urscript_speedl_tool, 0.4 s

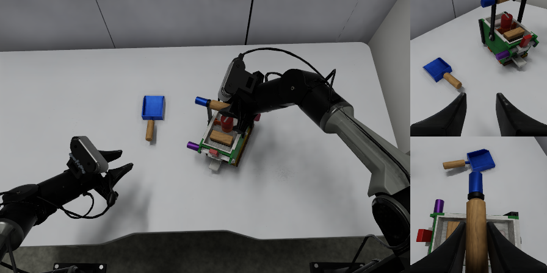R 46 666 363, -59 77 24, 34 -3 94, 21. L -192 703 246, 64 53 56, 66 0 -75, 34. Camera 853, -1 92 40, 100 1 0

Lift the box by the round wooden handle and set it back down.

speedl(in_tool([0.045, 0.004, -0.052, 0.02, -0.03, 0.00]), a=5) # right
rq_move(255) # right
speedl(in_tool([0.000, 0.000, 0.000, 0.00, 0.00, 0.00]), a=5) # left
rq_move(168) # left
